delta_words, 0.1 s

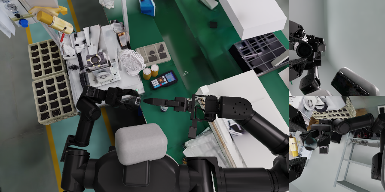R 15 757 237, -97 19 16, -22 -95 -23, 56. L -24 769 241, 80 -51 -31, -21 25 -95, 33. Camera 1293, 1 95 33, 100 -1 0

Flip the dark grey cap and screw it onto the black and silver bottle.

R left 12 down 4 away 1 tipaway 0 close 1 L close 13
